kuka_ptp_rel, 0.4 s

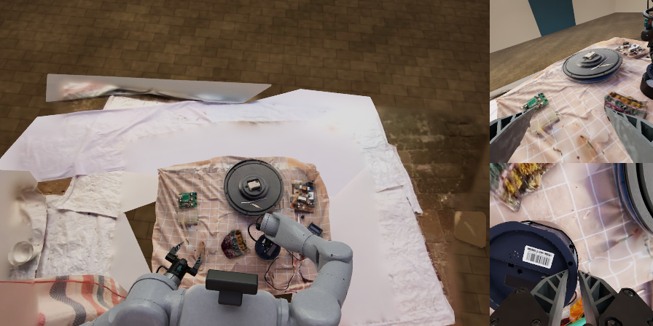R joints -47 -63 -6 -66 23 47 20, 343 -139 92, 8 -5 -100, 96 -25 9, 11. L joints 132 -44 -61 -98 -11 -21 24, 224 204 211, 86 -26 -45, -38 -90 -20, 83. Camera 15 -16 1557, 43 2 -90, 9 -100 2

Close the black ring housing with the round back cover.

R: PTP_REL {A1 1.34, A2 -3.19, A3 -1.48, A4 9.40, A5 0.69, A6 -7.19, A7 7.87}
R: GRIP(0.0)
